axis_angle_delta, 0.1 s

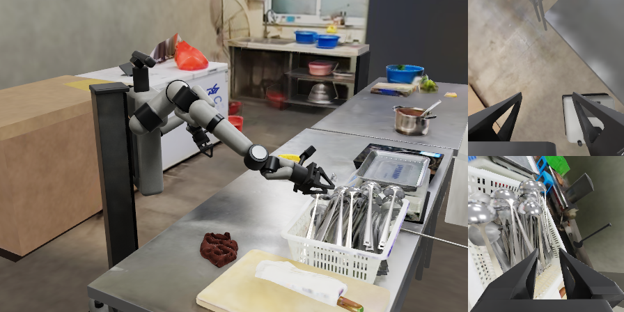R 389 -717 229, 82 -34 -46, 7 -74 67, 36. L 434 301 22, 45 11 -88, -9 -98 -16, 89. Base. Camera -489 -1807 836, 43 84 -34, 89 -45 0

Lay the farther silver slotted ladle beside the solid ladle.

right position: 1.8 -0.1 -2.5; rotation: 0.79 0.17 0.59 1.3; gripper: 3.8
left position: 0.0 0.0 0.0
